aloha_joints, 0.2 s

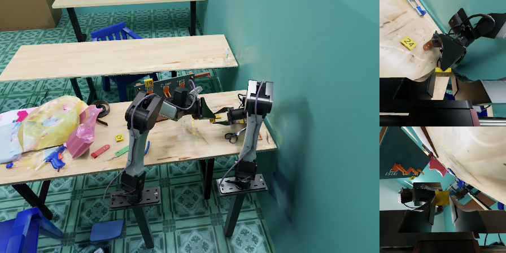R joints -20 115 66 -48 -68 34, 330 -173 106, 27 89 -37, -73 -7 -69, 38. L joints -34 115 65 27 43 -31, 337 -156 118, 18 -94 -28, -63 -33 70, 40. Camera -539 74 974, 69 -10 -72, -14 -99 0
[-0.597, 2.015, 1.139, 0.477, 0.747, -0.543, 0.46, -0.344, 2.008, 1.144, -0.839, -1.188, 0.601, 0.43]

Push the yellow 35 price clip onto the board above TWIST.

[-0.597, 2.015, 1.139, 0.477, 0.745, -0.540, 0.32, -0.375, 2.013, 1.169, -0.957, -1.181, 0.488, 0.57]
